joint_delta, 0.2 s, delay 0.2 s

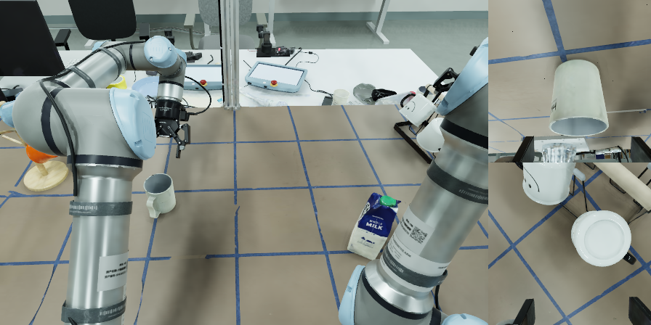R joints 51 -69 79 -104 -78 -2, 630 -640 249, 19 11 -98, -59 -78 -20, 88. L joints -95 -139 -50 -128 94 3, 568 211 137, -73 13 -67, -17 -99 0, 88. Camera -125 1 773, 72 -3 -69, -4 -100 1

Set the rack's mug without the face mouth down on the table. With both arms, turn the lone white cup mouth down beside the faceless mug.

R465560460475516491500 L498496504497502499500
